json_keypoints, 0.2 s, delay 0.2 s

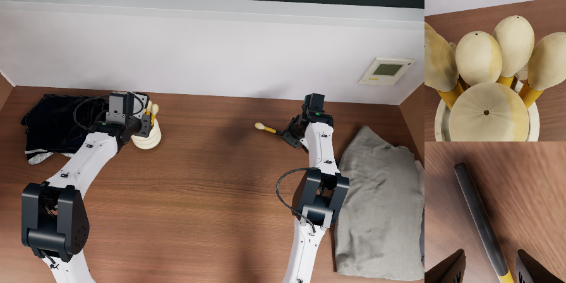R 582 -320 27, 37 13 -92, -80 55 -24, 39. L 543 195 132, 65 -7 -76, -14 -99 -3, 13. Camera 65 -45 903, 47 0 -88, 5 -100 2
{"right": {"points": [537.8, -335.3, 137.9, 605.2, -336.1, 34.4, 558.3, -303.9, 20.2]}, "left": {"points": [465.1, 203.1, 222.9, 541.0, 178.3, 131.8, 545.7, 210.9, 132.8]}}

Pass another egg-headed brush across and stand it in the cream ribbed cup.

{"right": {"points": [542.2, -334.1, 129.1, 609.6, -336.3, 25.5, 562.2, -303.8, 10.9]}, "left": {"points": [458.4, 204.4, 225.0, 534.6, 178.6, 134.9, 539.4, 207.4, 135.4]}}
